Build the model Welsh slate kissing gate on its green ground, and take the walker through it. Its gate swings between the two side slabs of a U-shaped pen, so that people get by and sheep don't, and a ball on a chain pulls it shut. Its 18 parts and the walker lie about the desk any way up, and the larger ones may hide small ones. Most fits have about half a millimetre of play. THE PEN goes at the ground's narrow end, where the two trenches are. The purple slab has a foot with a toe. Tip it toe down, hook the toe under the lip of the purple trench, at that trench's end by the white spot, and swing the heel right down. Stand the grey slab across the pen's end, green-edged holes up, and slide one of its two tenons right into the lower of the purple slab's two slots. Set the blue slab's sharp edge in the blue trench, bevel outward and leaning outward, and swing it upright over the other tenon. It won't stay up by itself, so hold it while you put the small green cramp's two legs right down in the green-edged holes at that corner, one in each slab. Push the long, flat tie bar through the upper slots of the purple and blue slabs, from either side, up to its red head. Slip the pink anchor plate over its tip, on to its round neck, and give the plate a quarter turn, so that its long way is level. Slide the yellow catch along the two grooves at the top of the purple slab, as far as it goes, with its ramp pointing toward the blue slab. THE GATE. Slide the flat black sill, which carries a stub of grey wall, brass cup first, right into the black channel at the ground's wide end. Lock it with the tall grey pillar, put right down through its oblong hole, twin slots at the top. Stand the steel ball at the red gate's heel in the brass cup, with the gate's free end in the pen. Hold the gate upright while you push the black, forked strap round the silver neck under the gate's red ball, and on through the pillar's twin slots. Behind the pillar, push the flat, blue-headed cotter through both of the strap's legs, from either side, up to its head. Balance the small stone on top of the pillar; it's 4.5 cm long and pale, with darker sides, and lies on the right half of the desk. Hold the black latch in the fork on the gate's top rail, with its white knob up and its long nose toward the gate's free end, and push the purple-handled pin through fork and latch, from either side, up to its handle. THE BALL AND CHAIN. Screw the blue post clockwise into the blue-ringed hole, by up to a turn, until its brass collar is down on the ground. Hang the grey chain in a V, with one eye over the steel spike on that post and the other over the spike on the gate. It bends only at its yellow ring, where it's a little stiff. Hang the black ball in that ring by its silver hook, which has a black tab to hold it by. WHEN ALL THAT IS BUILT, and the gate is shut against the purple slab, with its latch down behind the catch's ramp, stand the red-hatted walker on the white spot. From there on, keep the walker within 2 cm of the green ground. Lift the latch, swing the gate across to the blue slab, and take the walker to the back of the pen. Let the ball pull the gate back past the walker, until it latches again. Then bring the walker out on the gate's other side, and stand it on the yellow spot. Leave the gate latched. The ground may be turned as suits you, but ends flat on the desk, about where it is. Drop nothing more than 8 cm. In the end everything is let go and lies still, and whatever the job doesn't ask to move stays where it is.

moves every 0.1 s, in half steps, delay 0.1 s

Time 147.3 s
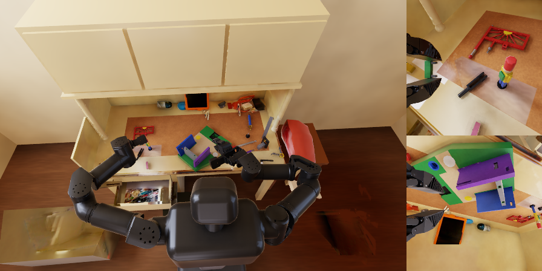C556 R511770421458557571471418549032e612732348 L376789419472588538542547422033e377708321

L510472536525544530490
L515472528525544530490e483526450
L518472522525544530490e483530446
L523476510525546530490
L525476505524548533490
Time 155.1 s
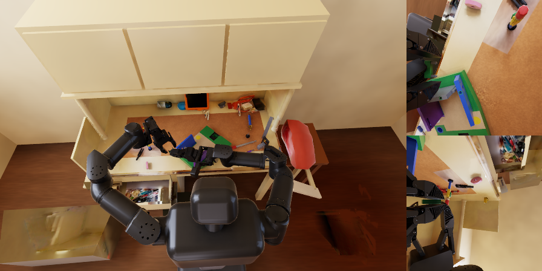C556 R447773407407525525474404500008e583737364 L446774413526597500583478551045e389707341

L483436502
L484432504e502462495
L484434504e504458495
L481436503
L483436502
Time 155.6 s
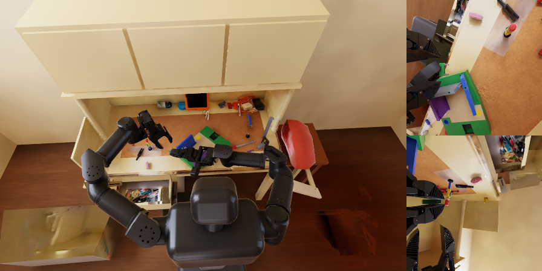C556 R447773407407525525474404500008e583737364 L442759412526597500583478551045e389700339

L486436503
L487434505e510462497
L486434503e512456498
L481434503
L481436503
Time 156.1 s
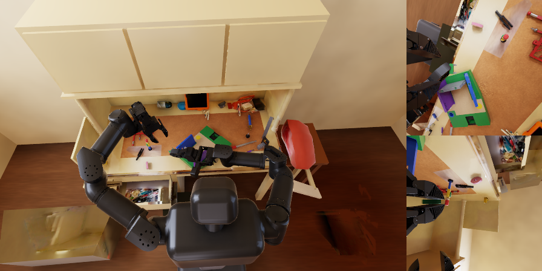C556 R447773407407525525474404500008e583737364 L438744412526597500583478551045e390693338

L486440503
L488444504
L489468501
L492490502e511480499
Le507490501
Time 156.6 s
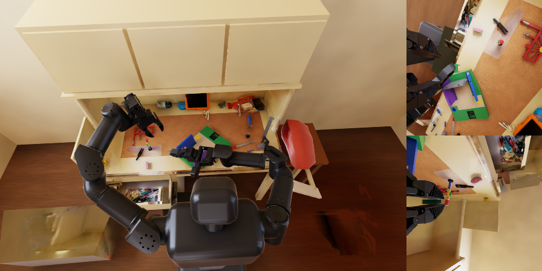C556 R447773407407525525474404500008e583737364 L435732413526597501583477551045e393686337

hold
hold
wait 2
R501474511495504507493
R501448524490510514493
R503436537486516521493
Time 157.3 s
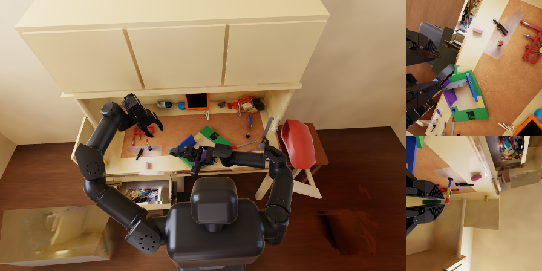C556 R447772408406525525475403502008e583737364 L435732413526597501583478551045e393685337

R502440539484518522493
R503446544482518521493
R503444546480518522493
R506446551480520522493
R511448555479522525493
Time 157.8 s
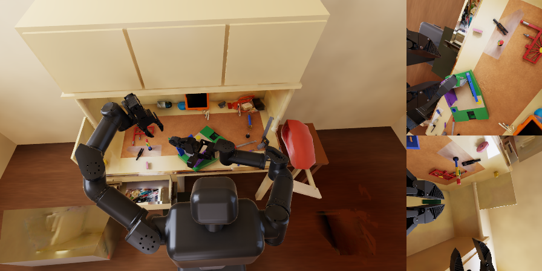C556 R448755420408511539497402521008e582740363 L435732413526597501583478551045e393685337

R517448563474526527493
R524450571468530530493
R535456583459538533493
R544466588451544535493
R548490579447544532493
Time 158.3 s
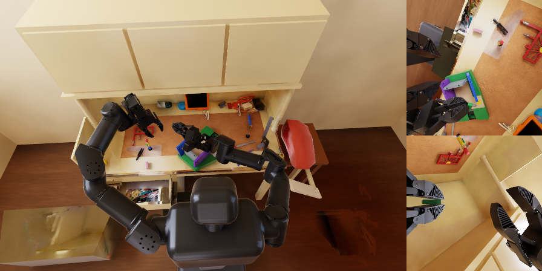C556 R454744439421504562530416545009e578745362 L435732413526597501583478551045e393685337

R549510564446542530493
R543534539442538523493e462518497
R537546519442534519493e460512501
R525554487441526513493
R519568463435522509493
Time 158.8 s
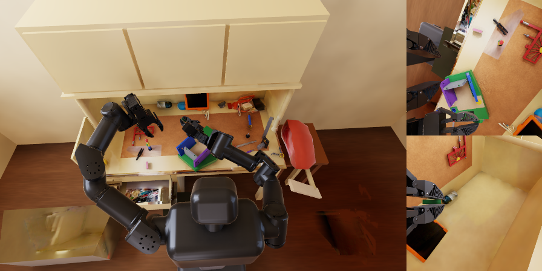C556 R465751450444527578563454562008e568750361 L435732413526597501583478551045e393685337

R506568425431514507493
R495564399430508505493
R487550394440500502493e453500497
R487538401451494501493e483488507
R501542445472496499493
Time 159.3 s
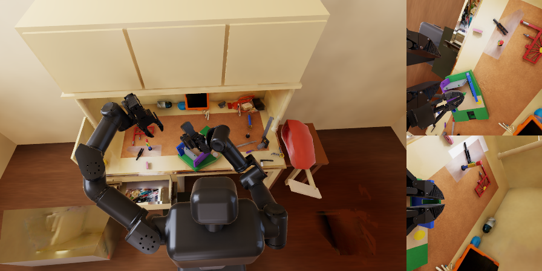C556 R464767427447566554567494574008e553755359 L435732413526597501583478551045e393685337

R497544486489506501493
R494538492e526502502
R503518496e526494507
R505504504
hold
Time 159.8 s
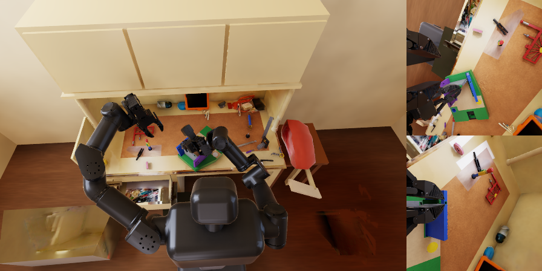C556 R464773422447570548568500574008e556754359 L435732413526597501583478551045e393685337

hold
hold
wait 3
L515512494490494485460
L533524490481486472460
L540544490473476462463
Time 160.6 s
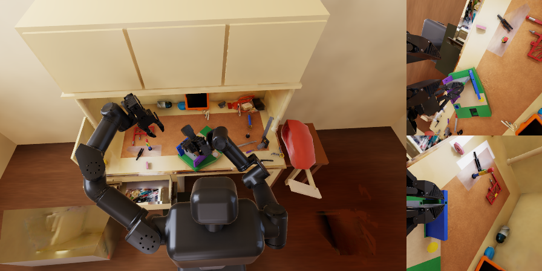C556 R464774422447570548568500574009e557754359 L437732412530595499582475552038e393685337

L545550490471470457481
L537548492472470463500e487522496
L529540496474474468500e491514496
L523532501477476474500
L520530503478476475500
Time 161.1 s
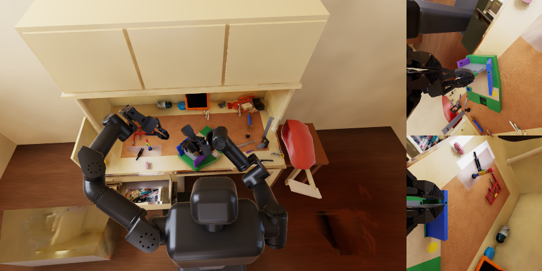C556 R464774422447570548568500574009e557754359 L448741412564576490553465577000e390692337

L517530507479474477500
L518528509476472476500
L518532518472464472500
L516538526466458470500
L510548536461450468500
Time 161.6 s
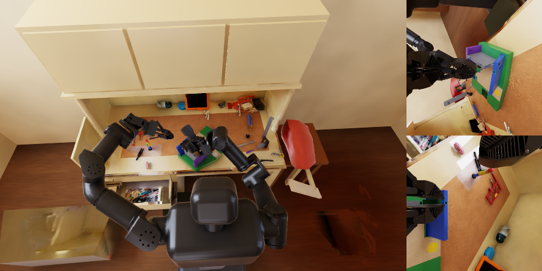C556 R464774422447570548568500574009e557754359 L453747416582557498521474594000e387698336

L507552544457442469500
L498560548454440472500
L496562552453440475500
L494562553452442478500
L493562551452444482500
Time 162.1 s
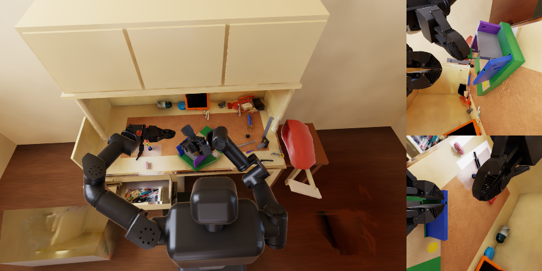C556 R464774422447570548568500574009e557754359 L453759431588538527466513593000e386704335

L498552548457450486500
L504540543460456487500e507518514
L511526542464460487500e510518515
L513516543467462488500
L519506540471466488500
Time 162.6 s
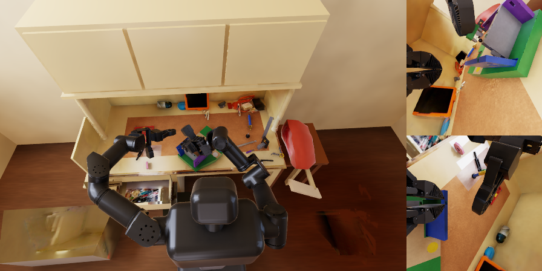C556 R464774422447570548568500574009e557754359 L453770443576542550435549558000e388707339

L520498539474468489500
L519494535476472488500
L520488535478474489500
L517488532481476490500
L517486527484480490500
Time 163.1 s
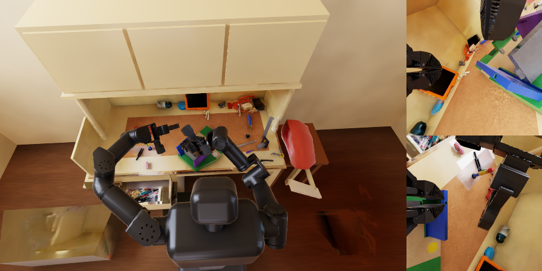C556 R464774422447570548568500574009e557754359 L457768453565547560429566526000e392707344

L512488528484480490500
L512486528485480488500
L510486528481478485500e511514512
L507486530478474484500
L503486537474468480500
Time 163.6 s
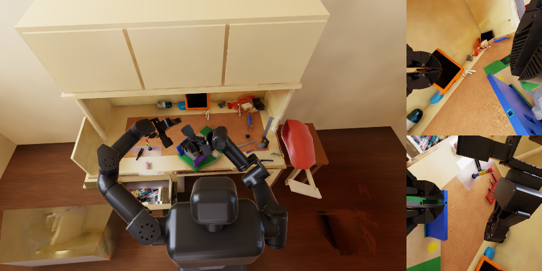C556 R464774422447570548568500574009e557754359 L459766460558550564433574503000e396707347

L500490538468462478500
L488506533458456472500
L481518528449452468500
L472538512445452468500
L474548498445454468500e512534510
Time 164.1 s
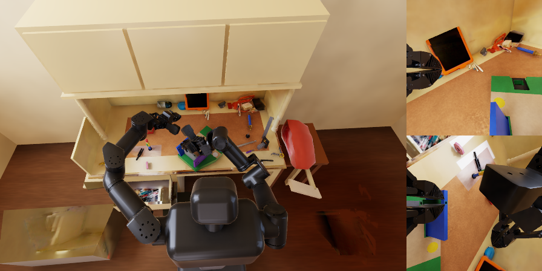C556 R464774422447570548568500574009e557754359 L456766469546563563463578449000e401711352

L476562476440458468500e507540505
L484568465439462464500
L492568450437466465500
L494570440437468465500
L504562430437470465500
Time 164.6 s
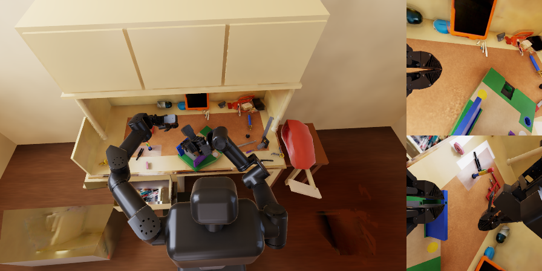C556 R464774422447570548568500574009e557754359 L452782460549579538508540409000e403718353

L509558423437472465500
L518542430447480467500e502538495
L517532442456484471500e502538495
L521522449461486473500
L520518451465488476500
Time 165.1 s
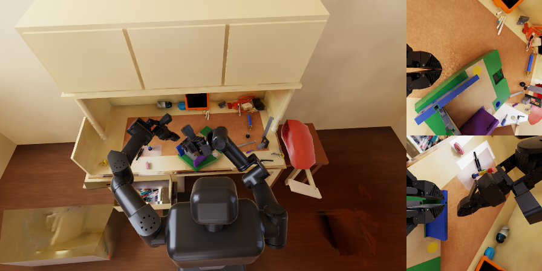C556 R464774422447570548568500574009e557754359 L455793442566574511530487406000e404725353

L520516456468490478500
L517516459471490479500
L510510477485494488500
L501506493
hold
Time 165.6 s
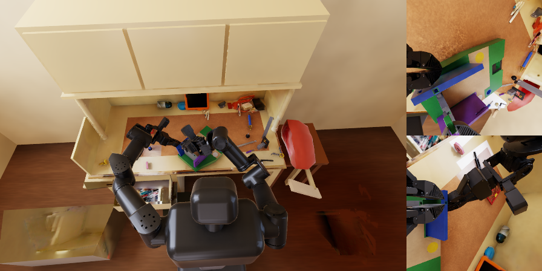C556 R464774422447570548568500574009e557754359 L459797433577564500533461414000e404729352

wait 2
L507498496
L512498489
L517500484
L517500484
L517500484
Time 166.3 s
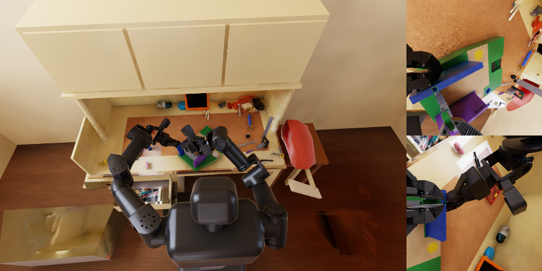C556 R464774422447570548568500574009e557754359 L461796431577564501533462414000e402729351

L515500485
L512500489
L509500491
L508500494
L508502494
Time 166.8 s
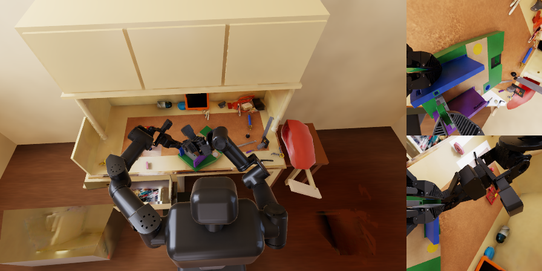C556 R464774422447570548568500574009e557754359 L464796429577564501533462414000e401729350

L506502495
L503500496
L503500496
L503500496
L503500496
L504502498
L504502498
hold
R504506503
R506514503502502499493
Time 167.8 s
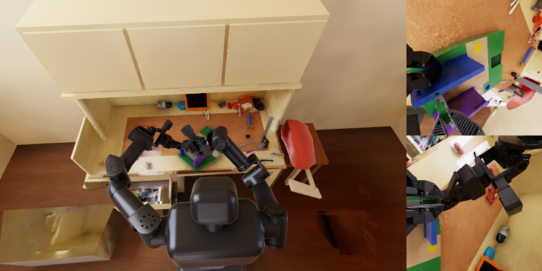C556 R464774422447570548568500574009e557754360 L464796428577564501533462414000e400729349

R505512502
R501506497e515494503
Re514492506
hold
hold
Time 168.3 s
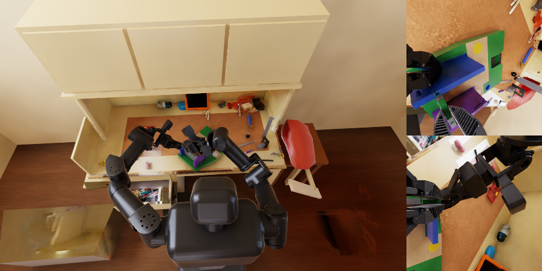C556 R465775423448570549568500573009e559753360 L464796428577564501533462414000e400729349

hold
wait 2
R498504496
R498506496499500503493
R498506496e517494502
R502504499e514492506
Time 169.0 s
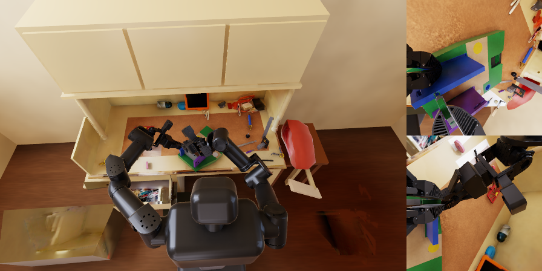C556 R465776423448570549568500573009e559754360 L464796428577564501533462414000e400729349

R504504503
R501506502
R500508500e521482509
R499510498e527478513
R503508501
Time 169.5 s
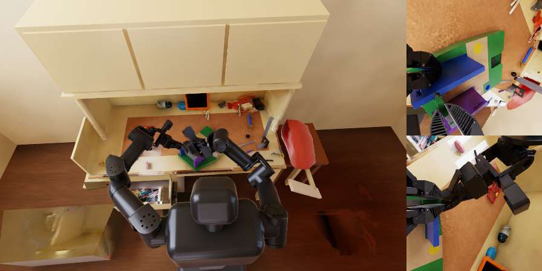C556 R465777422447569549569501573009e563752361 L464796428577564501533462414000e400729349

R502504499
hold
hold
R500504500
R500508500
R500510500
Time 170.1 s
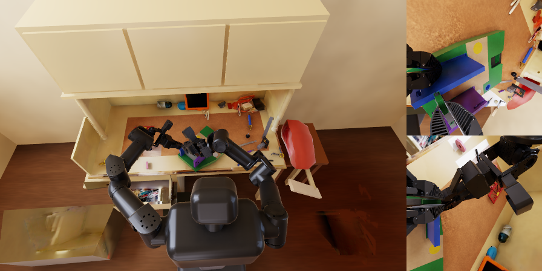C556 R465778422447569549568500573009e565750362 L464796428577564501533462414000e400729349

R500512500501500497493e515484508
R500508500e515484508
hold
hold
hold
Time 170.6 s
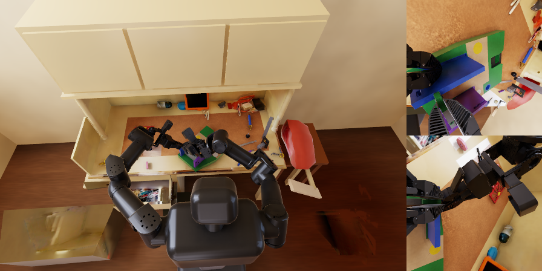C556 R465780423448570549568499573009e566748363 L464796428577564501533462414000e400729349

R502502499500500500514
R502502499500500500514
R502502499500500500512
R500500500500500500506
hold
hold
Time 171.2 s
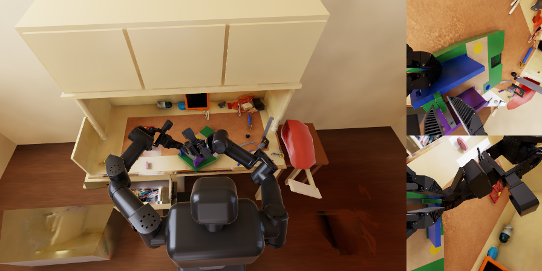C556 R465780423448570549568499573021e567748363 L464796428577564501533462414000e400729349

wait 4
R505484493
R511470487
R516458487
R519456488e525476509
R517458489e528472510
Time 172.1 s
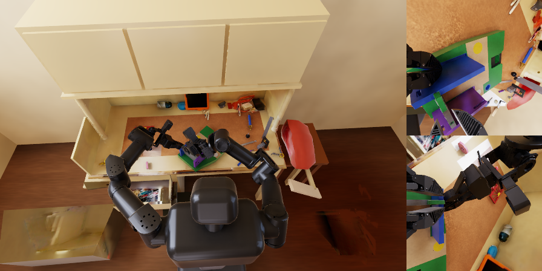C556 R467775419448570549568500573022e568747363 L464796428577564501533462414000e400729349

R516466492
R506482495
R503492501
R501496502
R501496502
